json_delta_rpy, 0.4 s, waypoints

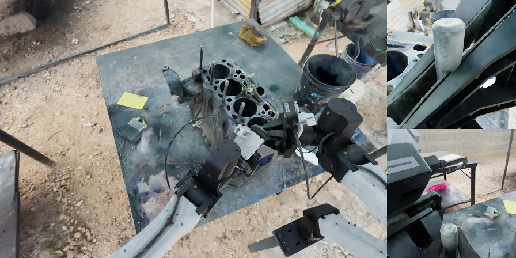R 251 -178 304, 42 90 -5, 91 -42 -1, 9. L 249 -194 262, 36 -90 -24, -93 -38 1, 9. Camera 47 69 773, 50 -20 -84, -37 -93 0

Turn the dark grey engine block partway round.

{"right": {"position": {"x": -21.7, "y": 19.7, "z": 15.8}, "rotation": {"roll": 0.2, "pitch": -3.7, "yaw": 5.0}, "grip": 0.00}, "left": {"position": {"x": -8.0, "y": 13.4, "z": 29.0}, "rotation": {"roll": -2.9, "pitch": -1.7, "yaw": -0.7}, "grip": 0.00}}
